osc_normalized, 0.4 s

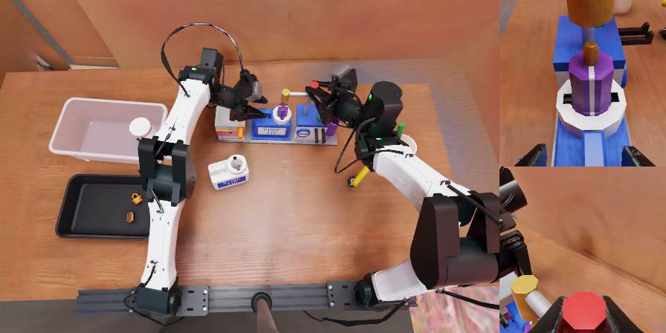R 490 -127 226, 74 65 -17, 66 -75 0, 20. L 502 -6 123, -6 -89 -44, -99 9 -5, 43. Camera 68 36 801, 35 0 -94, -3 -100 -1

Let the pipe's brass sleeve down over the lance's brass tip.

[-0.021, -0.005, -0.127, -0.013, 0.025, 0.001, 0.69, 0.004, 0.133, 0.065, -0.018, 0.008, 0.005, 0.06]
